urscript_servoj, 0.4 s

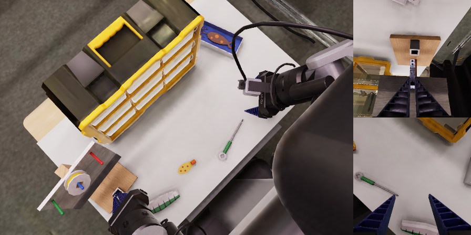R joints -4 -68 61 -113 -5 25 -52, 196 -236 95, 39 34 -86, 66 -75 0, 67. L joints -37 57 -99 -120 -16 72 146, 259 228 127, 54 4 -84, -17 98 -6, 10. Camera 178 82 1016, 14 -14 -98, -71 -71 0
servoj([-0.0660, -1.1846, 1.0626, -1.9711, -0.0794, 0.4399, -0.9124]) # right
rq_move(91) # right
servoj([-0.6533, 1.0010, -1.7362, -2.0882, -0.2798, 1.2627, 2.5414]) # left
rq_move(229) # left

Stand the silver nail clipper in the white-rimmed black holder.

rq_move(90) # right
servoj([-0.7156, 0.9194, -1.8147, -1.9779, -0.2594, 1.2828, 2.5269]) # left
rq_move(255) # left
